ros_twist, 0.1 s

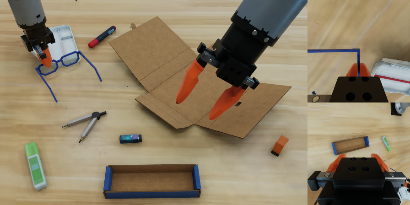R 225 -33 216, -26 48 -84, 14 88 46, 51. L 514 333 61, 4 3 -100, 78 63 4, 4. Camera -62 19 521, 69 4 -72, 4 -100 -1

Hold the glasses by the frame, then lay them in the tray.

right_twist: {linear: {x: 0.022, y: 0.001, z: 0.032}, angular: {x: 0.08, y: 0.03, z: -0.06}}
right_gripper: {position: 0.056}
left_twist: {linear: {x: 0.000, y: 0.000, z: 0.000}, angular: {x: 0.00, y: 0.00, z: 0.00}}
left_gripper: {position: 0.000}
